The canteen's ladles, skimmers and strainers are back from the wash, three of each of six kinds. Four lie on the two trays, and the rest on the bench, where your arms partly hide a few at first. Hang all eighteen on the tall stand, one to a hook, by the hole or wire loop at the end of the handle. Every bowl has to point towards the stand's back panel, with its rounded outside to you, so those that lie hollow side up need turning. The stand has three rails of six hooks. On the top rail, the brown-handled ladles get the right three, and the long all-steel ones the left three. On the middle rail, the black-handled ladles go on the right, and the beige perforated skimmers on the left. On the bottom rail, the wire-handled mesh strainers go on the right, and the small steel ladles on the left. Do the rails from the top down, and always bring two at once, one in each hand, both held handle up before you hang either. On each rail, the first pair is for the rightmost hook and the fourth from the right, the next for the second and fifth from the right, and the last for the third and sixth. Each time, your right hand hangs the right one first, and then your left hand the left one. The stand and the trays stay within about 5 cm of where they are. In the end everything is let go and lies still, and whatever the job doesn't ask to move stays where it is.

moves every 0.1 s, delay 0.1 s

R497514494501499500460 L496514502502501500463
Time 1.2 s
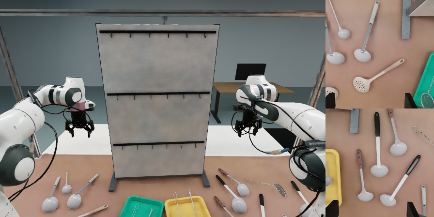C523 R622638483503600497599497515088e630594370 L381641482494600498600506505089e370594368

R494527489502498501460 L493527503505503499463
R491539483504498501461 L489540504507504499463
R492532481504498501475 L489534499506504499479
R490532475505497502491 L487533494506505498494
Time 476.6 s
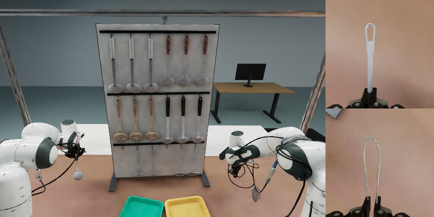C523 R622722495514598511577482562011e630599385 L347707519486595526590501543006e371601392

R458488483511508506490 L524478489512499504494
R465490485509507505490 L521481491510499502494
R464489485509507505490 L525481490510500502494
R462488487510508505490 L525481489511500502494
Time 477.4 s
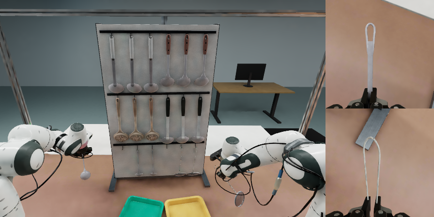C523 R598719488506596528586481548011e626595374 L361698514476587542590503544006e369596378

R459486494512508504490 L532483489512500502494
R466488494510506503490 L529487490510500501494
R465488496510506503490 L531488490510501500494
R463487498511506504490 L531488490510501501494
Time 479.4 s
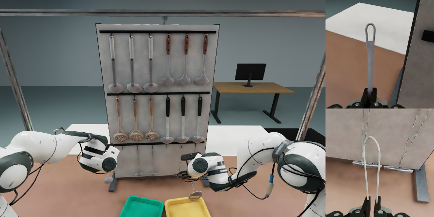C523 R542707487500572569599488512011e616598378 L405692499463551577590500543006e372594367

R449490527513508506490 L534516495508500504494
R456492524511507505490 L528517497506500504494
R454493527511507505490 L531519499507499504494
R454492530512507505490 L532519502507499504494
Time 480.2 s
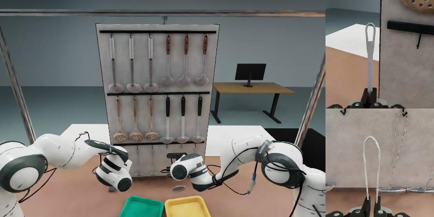C523 R520703495503559580600495499011e607606389 L422696495461534586591499542006e383596374

R462493542511506505490 L529517521506499504494
R469495536509505504490 L524517519505499504494
R475496536508504503490 L517516521503499503494
R481496535507504503490 L511514521
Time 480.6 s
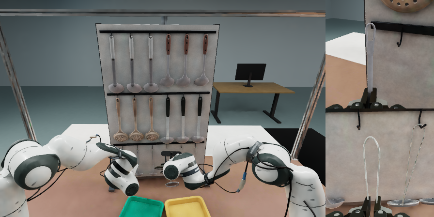C523 R512702502504555583600499496011e602611395 L428698499460526588591499542006e389599379

R485495534506504502490 L507512521
R487495532506503502490 L505510520
R488495528506503501490 L502510518
R489496525506502500490 L501511517
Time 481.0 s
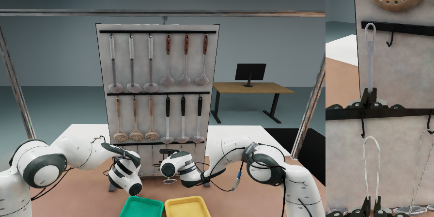C523 R510702508504554584600501494011e600614398 L430698502459525588591498542006e392601382

R490496524506502500490 L500512516499499502494
R490496523506502500490 L501513516
R491496523506502500490 L501513516
R491496521505502499490 L501513514
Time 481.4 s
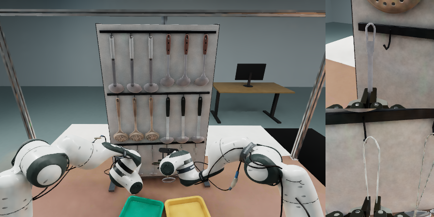C523 R509702511504553585600502494010e599616400 L430698505459524588590498543006e393602384

R492496519505502499490 L500512512
R493496516505502499490 L500512510
R494496514505502499490 L500512508
R495496513505501498490 L500512507
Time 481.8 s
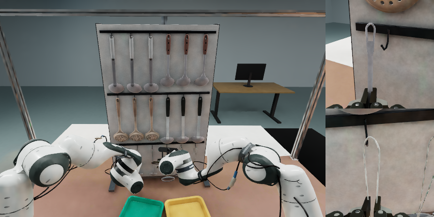C523 R508702512504553585600503493010e598618401 L431699506459524588590498543006e394602385

R495496513505501498490 L500511506
R495497511504501499490 L501508505
R496498508 L502505503
R498499505 L503501500
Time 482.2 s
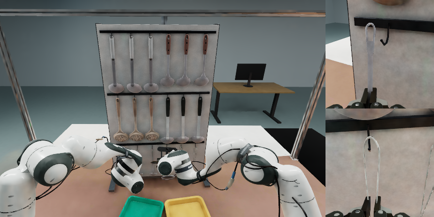C523 R507701515506550586600501493010e597619402 L430702508457524587590500544006e395604387

R500499503 L503499498
L502498497
R501499499 L500498497
R501499498 L498498498
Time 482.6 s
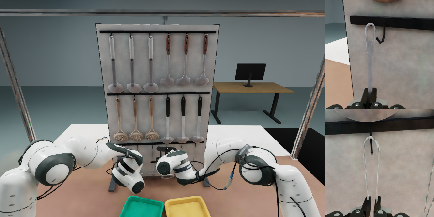C523 R507701516506549587600501492010e596620402 L431702508458525587590501543006e396604387

R501499498 L497498498
R501499498 L497498498
R501499498 L498498498
R501499498 L498498497
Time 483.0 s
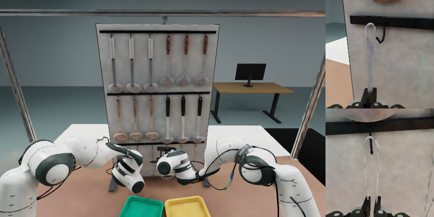C523 R507701516506549587600501492010e596620402 L431702508458525587590501543006e396604387

R501499498 L499498497
R501499498 L499498497
R501499498 L498499497
R501499498 L498500497
R501499498 L498501497
R501499498 L498501497
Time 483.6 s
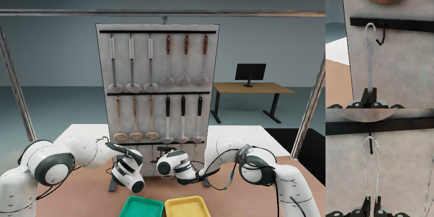C523 R507701516506549587600502492010e596620402 L431701508458525587590500543006e396604387

R501499498 L499501498
R501499498
R502499498
R502500498
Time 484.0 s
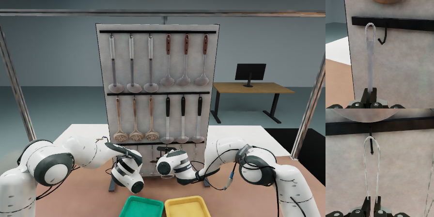C523 R507701516506549587600502492010e596620402 L431701508458525587590501543006e395604387

R502500499
hold
hold
hold
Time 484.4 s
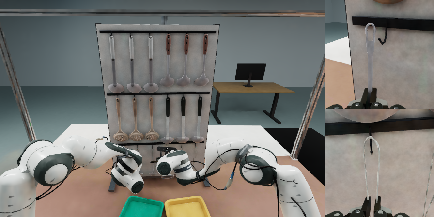C523 R507701515506549587600501492010e597620402 L430701508458525587590500543006e395604387

hold
R501503504
R500504506
R499506508
R498506507
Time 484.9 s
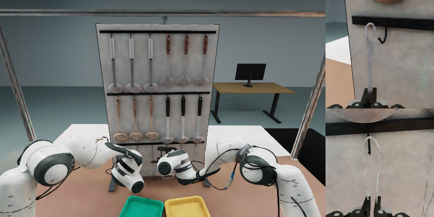C523 R508701516506549587600501492010e597619402 L431701508458525587590500543006e396604387

R497507509
R495509511
R495509511
R493509510
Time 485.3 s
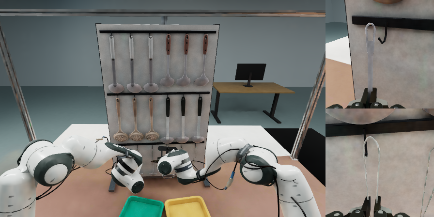C523 R509701517507549587600501491010e597620402 L431701508458525587590500543006e396604387

R492508509
R491507508
R491507508
R491507508
R491507508
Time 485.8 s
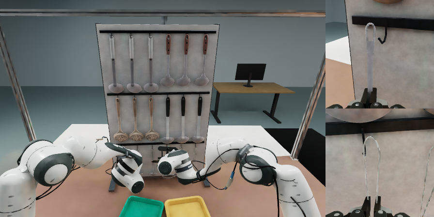C523 R509702517507549587600501492010e597620403 L431701508458525587590500543006e396604387

R493505507
R495503504
R497500502
R498498499
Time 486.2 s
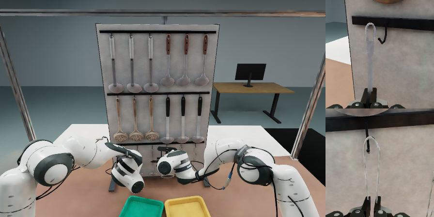C523 R507704520506550587600502492010e596622404 L431701508458525587590500543006e396604387

R500497498
R500497498
R502498498
R503498499
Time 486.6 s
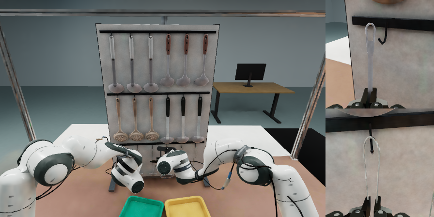C523 R506703519505549587600502493010e596623405 L431701508458525587590500543006e395604387

R503498499
R503498499
R502498498
R502498498
R502498498
R502498498
R502499498
R502500498
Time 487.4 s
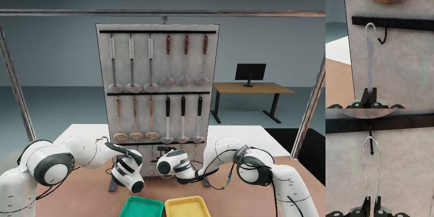C523 R507703520506549587600502493010e596623404 L431701508458525587590500543006e395604387

R502501498
R502501498
R502501498
R503502499499500498490 L500501502
R504503501498499497490 L500502503
R504504503498499497490 L500503505
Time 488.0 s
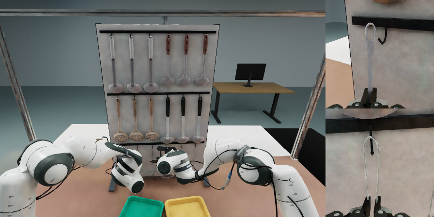C523 R507703519506549587600500493010e596622404 L431701508458525587590500543006e395604387

R503505505498499498490 L501504506
R502506506 L502506507501500500494
R500507506 L502507507
R499509508 L503508508
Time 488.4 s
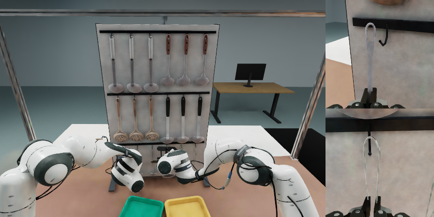C523 R508703521507549587600497494010e596623404 L430701508458525587590500544006e395604387

R497510509 L503509509
R496512510 L503510510
R496514511 L503510511
R496516511 L504510511
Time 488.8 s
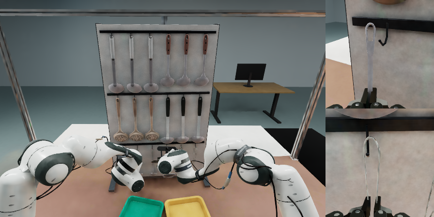C523 R509703521506549587600497494010e596623405 L430701509457525587590500544006e396604388

R496517511 L504510511
R495516511 L504509510
R495513511 L504508509
R495511511 L504507508
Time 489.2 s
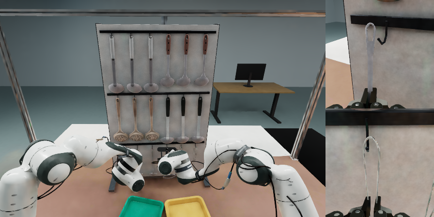C523 R509705521506550587600497495010e596623405 L430702510457525587590500545006e396605389

R495509511 L504507507
R495509511 L504506506
R495509511 L503505505
R495508510 L503502504
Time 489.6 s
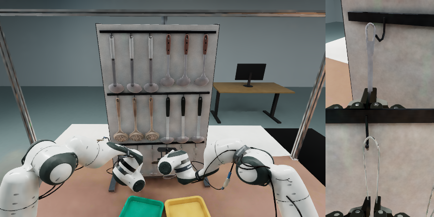C523 R509706522506550586600497494010e595624406 L430704511457525587590501544006e397606390

R496506508 L501500503
R496503505
R497499501
R498497499 L500498499
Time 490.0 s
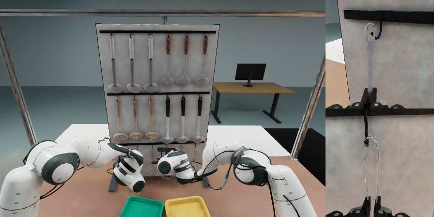C523 R508708524506551586600499494010e595627407 L431704512458524587590500544006e398606391

R499497498 L500498498
R500498497 L500498498
R500498497 L500498498
R500498497 L500498498
R501498498 L500498498
R502498498 L500498498
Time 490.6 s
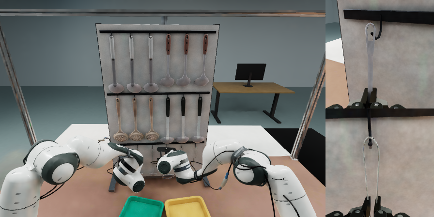C523 R507708524506551586600499494010e595627408 L431704513458525587590500543006e398606391

R502499499 L500498498
R502499499 L500498498
R502499499 L500498498
R502499498 L499498498
R502499498 L499498498
R502499498 L498499499
R502499498 L498499498
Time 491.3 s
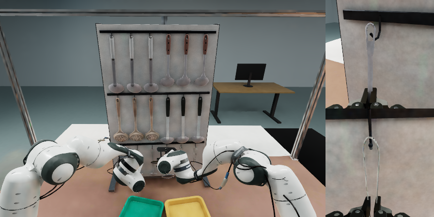C523 R507708524506551586600498494010e595627408 L431704512458524587590500543006e398606390

R502499498 L498500498
R502499499 L498501498
R501499499 L499501499
hold
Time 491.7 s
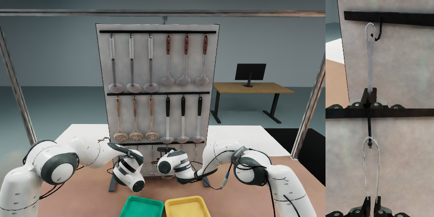C523 R508708524506551586600498495010e595627407 L431704512458524587590500543006e398606390

hold
hold
hold
R500500500500501500532 L500501502500501501494
R500500500500501500532 L499502504
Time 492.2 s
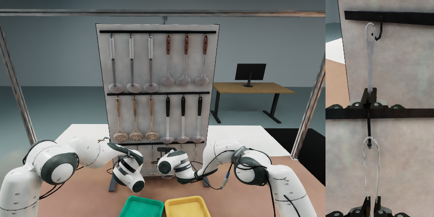C523 R508708524506551586600498495010e595626407 L431704512458524587590500543006e398606390

R500498497500501500532 L499503505
R500496494500501500522 L500505506
R500495491500501500510 L500506508
R501494488 L501507510
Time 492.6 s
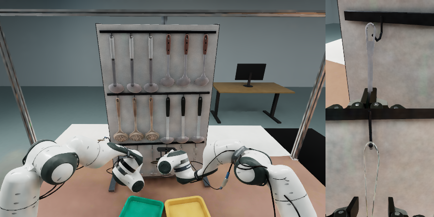C523 R507707523505551586600498495042e595626407 L430704513458524588590500543006e397606390

R502494487 L501507512
R502494486 L502507514
R503494486 L502509516
R503494486 L502510517
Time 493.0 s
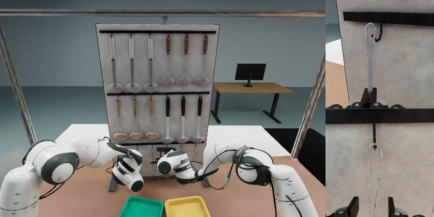C523 R506705520505550586600498496042e596624405 L430704514459524588591501542006e397606390

R503494486 L501513516
R503494486 L502515514
R503495486 L502515513
R503495486 L502514512
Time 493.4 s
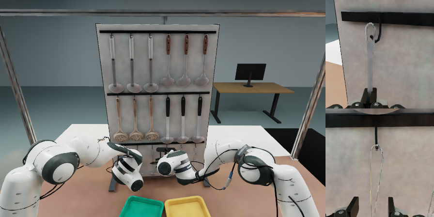C523 R506703517504550587600498496042e596621403 L430705514459524588591501542007e398606391

R503495486 L502512512
R503495485499503500500 L502511512
R503495485499503500500 L502510512
R503496484498503500500 L502510512
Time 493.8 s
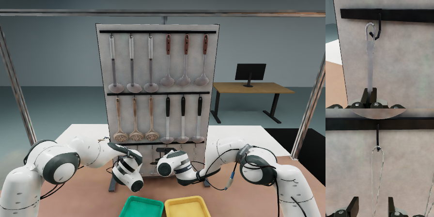C523 R506701514504549587600498497042e597619402 L430705515459524588591501542007e398607392

R504498488498503501500 L502510511
R504498488498503501500 L503508508
R504498489498503501500 L503505504
R503498489498503500500 L503501500
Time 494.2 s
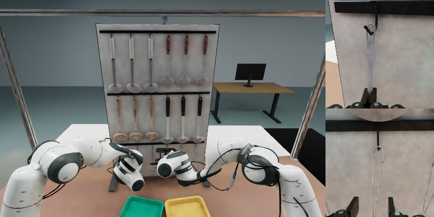C523 R506699511504549587600498497042e598617400 L430708518458524588590501543007e399609394

R502498488498503500500 L502498498
R502497488498504500500 L501496497
R502498489498504501500 L500495497
R503499491498503501500 L499496497
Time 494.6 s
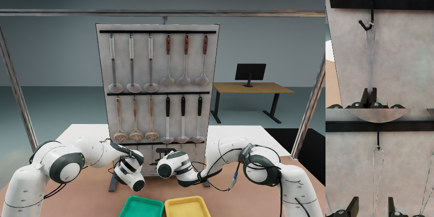C523 R506698509504549587600498497042e598616399 L431709518459524588590501543007e400610395

R503500493498503501500 L499496497
R503501495498503500500 L498495497
R503501496498503500500 L498495497
R503502496498503501500 L498496497
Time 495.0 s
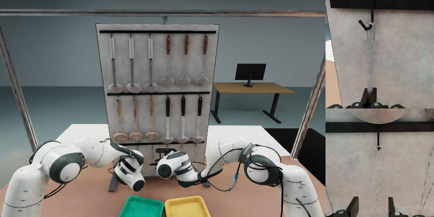C523 R506698509504549587600498497042e598616398 L431708518459524588590500543007e400610395

R503502496498503501500 L499496497
R502501497498503500500 L499498497
R501500498 L499499497
L499500497
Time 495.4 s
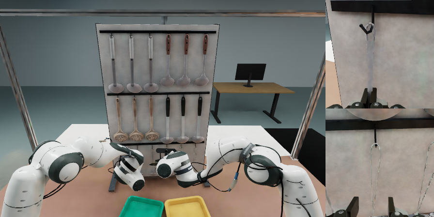C523 R507698507506551586600499494042e598615398 L431708518459524588591500542006e400609394

L499500498
R500500502
R500500503
R499500502
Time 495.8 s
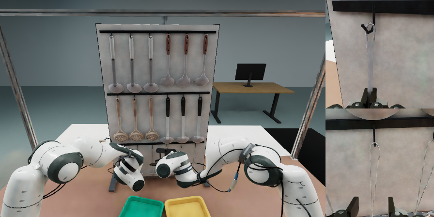C523 R507698507507551586600498493042e598615398 L431708517459524588591500542006e399609394

R498499501
R497499501
R497499501
R498499501
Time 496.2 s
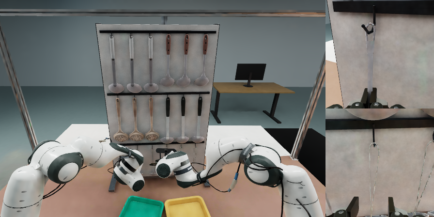C523 R507698507507551586600498493042e598615398 L430707517459524588591501542006e399609394

R498500501
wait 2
R499502501
R499502501
R499502501
R499502501
R499502501
R499502501 L499501501500500500531
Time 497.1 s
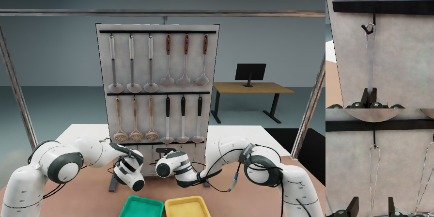C523 R507698507507550586600498493042e598615398 L430707517459524588591501542006e399609394

R499502500 L499501501500500500531
R499502500 L500501501500500500531
R499502500 L500501501500500500520
R499502500 L500501501500500500507
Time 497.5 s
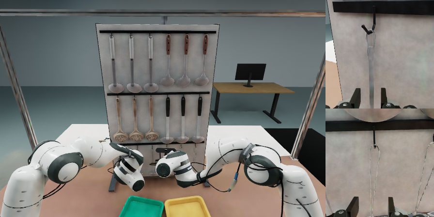C523 R507698507507550586600498493042e598615398 L430707517459524588591501542038e399609394

R499502500 L500501501
L500501500
hold
hold
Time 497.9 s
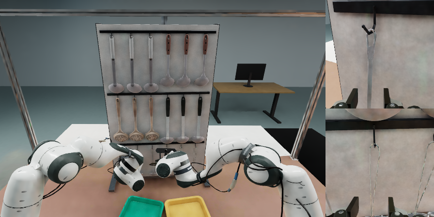C523 R507698507507551586600498493042e598615398 L430707517459524588591501543037e399609394

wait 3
R508497495 L506497488
R517494489 L512494477
R526492483 L516490465
R535489477 L517486455
R541486473 L509482450
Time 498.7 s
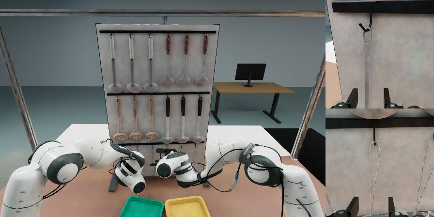C523 R508698506506551586600498494042e599614396 L435707512460523589591502541037e399608392

R541486472 L500481452
R539487473 L493482457499497498500
R531490478 L490486469498497498500
R527493481 L489489474498497498500
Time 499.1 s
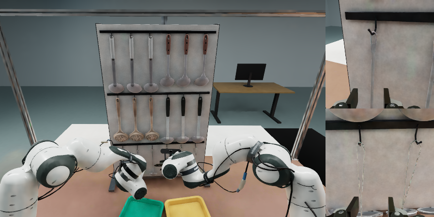C523 R515695501506551586600497495042e603608392 L436703502460523589591501541037e398604386

R524494483 L489491477499497499500
R523495484 L490492478
R522495485 L491492478
R521494486 L492492479
